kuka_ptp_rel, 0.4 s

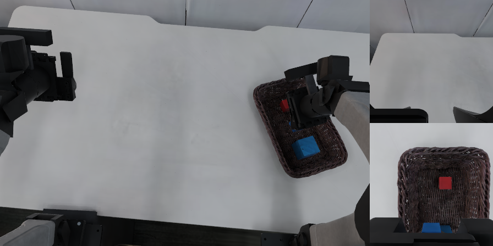R joints -2 97 64 -41 -7 -20, 315 -309 111, 27 11 -96, 33 -94 -1, 25. L joints -1 72 71 -43 -1 0, 331 301 252, 72 0 -70, -1 -100 -1, 74. Camera 21 1 877, 35 0 -94, 5 -100 2

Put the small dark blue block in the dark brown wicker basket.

R: PTP_REL {A1 -1.97, A2 1.83, A3 -1.36, A4 3.37, A5 -0.71, A6 -1.39}
R: GRIP(0.0)
